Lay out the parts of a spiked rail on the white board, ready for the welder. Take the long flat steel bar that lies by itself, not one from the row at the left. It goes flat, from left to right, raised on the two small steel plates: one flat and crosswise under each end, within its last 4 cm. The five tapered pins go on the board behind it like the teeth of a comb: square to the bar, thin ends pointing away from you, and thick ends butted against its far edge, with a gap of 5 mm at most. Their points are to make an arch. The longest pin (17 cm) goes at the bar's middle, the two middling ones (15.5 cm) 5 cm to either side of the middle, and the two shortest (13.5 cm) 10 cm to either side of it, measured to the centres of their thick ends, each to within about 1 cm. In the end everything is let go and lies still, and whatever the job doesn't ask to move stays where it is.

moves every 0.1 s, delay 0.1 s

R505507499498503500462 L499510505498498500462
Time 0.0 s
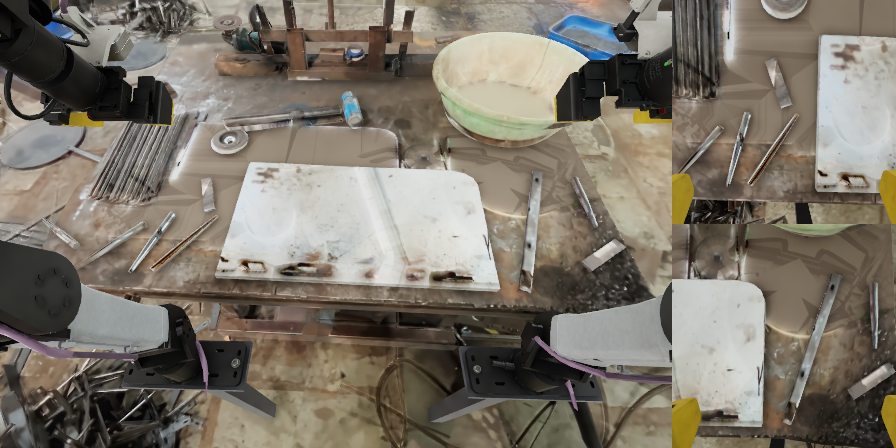C555 R588575346503589546600498496094 L423576356502589545600501494094

R510513497497507500462 L499520510495497500462
R517523495494512501480 L498532516492495500480
R524527494494516501500 L498538521491493500500
R522520496496515500500 L498531518493494500500
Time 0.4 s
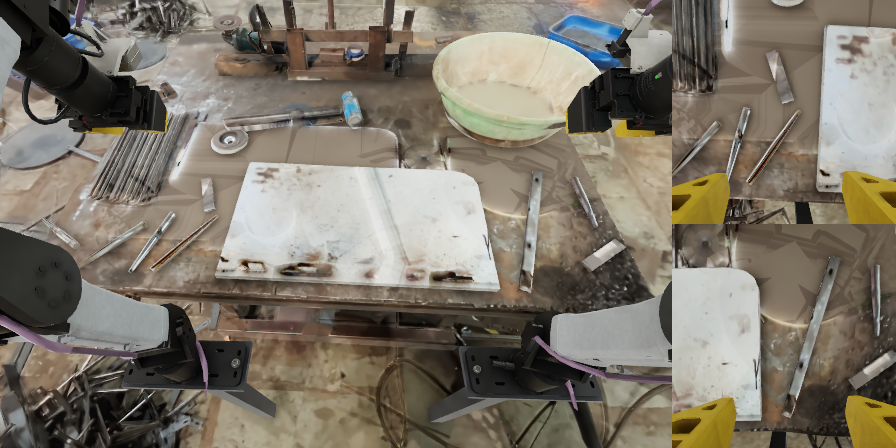C555 R591581345505592539600499491057 L422583358501592539600501496057

R523521496497516500500 L497530519494493500500
R524522497497517500500 L497530520494492500500
R522520497497515500500 L498527517494493500500
R523521496496516500500 L499531517493493499500
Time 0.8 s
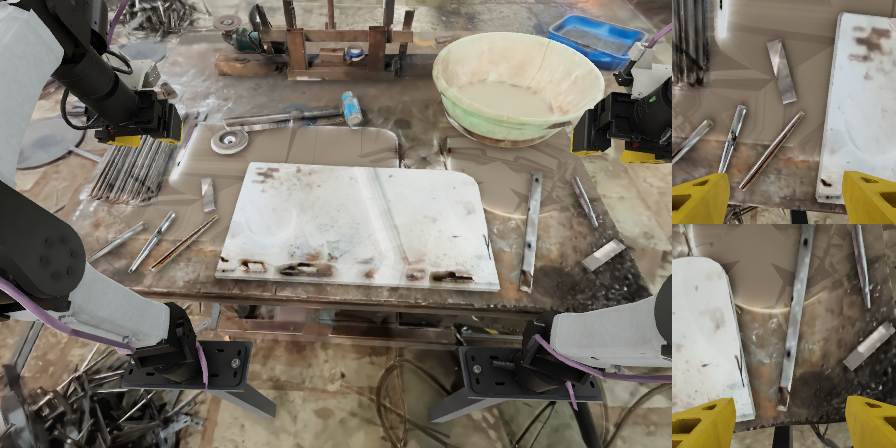C555 R597590342509595531597499476057 L421594364499595531600501501057

R525524497496518501500 L498532517493492499500
R522523498496515502500 L499526514494494499500
R524526497495516502500 L499527514493494500500
R525527497495517502500 L500528514493494500500
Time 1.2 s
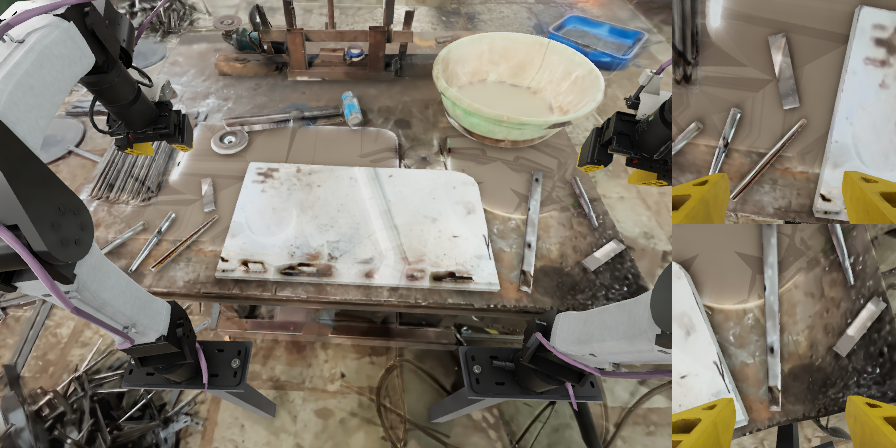C555 R604598340511597523592498461057 L421603369498597524600500507057

R521522497496515502500 L500523511494494500500
R522525496495516503500 L500525512494494499500
R524527496495517503500 L499525512494494499500
R521523496496515502500 L499521510495495499500
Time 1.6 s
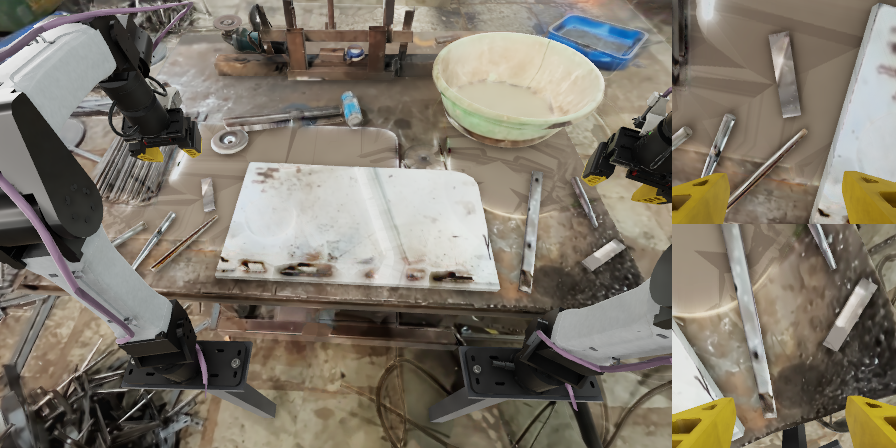C555 R610606339511598515585498448057 L420611373498598517599500512057

R522527495495516503500 L499523510494495499500
R523528495495517504500 L500522512494494499500
R521524495496515503500 L500518510495495499500
R521526494495516504500 L500518512495495499500
